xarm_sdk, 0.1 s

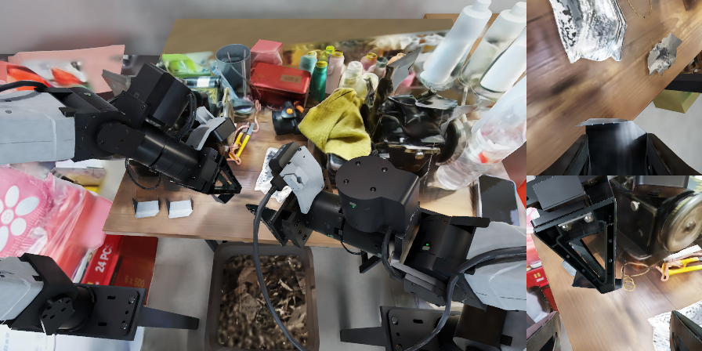R 181 -6 137, 45 81 -38, 87 -49 0, 70. L 211 67 97, 2 -63 -77, -42 -71 57, 37. Camera -14 -29 515, 51 7 -86, 7 -100 -4
right.set_servo_cartesian([180.8, -5.6, 137.3, -179.5, -67.7, 60.1])
right.set_gripper_position(607)
left.set_servo_cartesian([211.4, 67.1, 97.1, 143.8, -16.4, -18.9])
left.set_gripper_position(316)

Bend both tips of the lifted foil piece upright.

right.set_servo_cartesian([157.6, -40.9, 133.8, -180.0, -63.7, 60.5])
right.set_gripper_position(619)
left.set_servo_cartesian([220.7, 68.0, 100.6, 150.4, -21.4, -32.6])
left.set_gripper_position(283)
